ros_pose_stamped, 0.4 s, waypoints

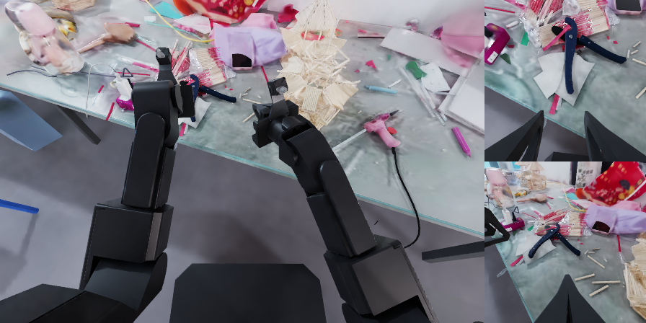R 577 -8 164, 84 48 -26, 50 -87 0, 0. L 616 185 136, 66 6 -75, 9 -100 0, 42. Base. Camera 217 25 537, 50 0 -87, 0 -100 0
right_pose: {position: {x: 0.5773, y: -0.0076, z: 0.1640}, orientation: {x: -0.768, y: -0.205, z: -0.586, w: 0.157}}
right_gripper: {position: 0.0000}
left_pose: {position: {x: 0.6160, y: 0.1847, z: 0.1362}, orientation: {x: -0.935, y: -0.040, z: -0.352, w: 0.016}}
left_gripper: {position: 0.0419}
base: {forward: 0.0000, left: 0.0000, turn_left: 0.000}

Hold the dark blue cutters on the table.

right_pose: {position: {x: 0.5773, y: -0.0070, z: 0.1640}, orientation: {x: -0.772, y: -0.199, z: -0.583, w: 0.157}}
left_pose: {position: {x: 0.6160, y: 0.1842, z: 0.1362}, orientation: {x: -0.935, y: -0.039, z: -0.351, w: 0.017}}
left_gripper: {position: 0.0411}
base: {forward: 0.0093, left: -0.0035, turn_left: 0.000}
